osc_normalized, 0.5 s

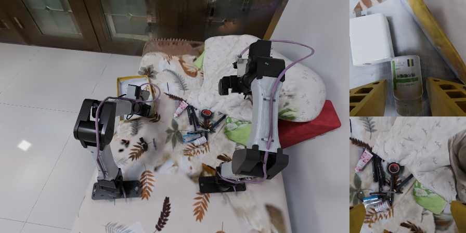R 283 -275 317, 48 -1 -88, -1 -100 0, 94. L 411 126 31, 52 -19 -84, -35 -94 0, 43. Camera -179 -8 868, 54 -3 -84, -5 -100 0

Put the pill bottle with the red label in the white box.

[0.000, 0.000, 0.000, 0.000, 0.000, 0.000, -1.00, -0.052, 0.005, 0.146, 0.011, 0.001, 0.015, 0.10]
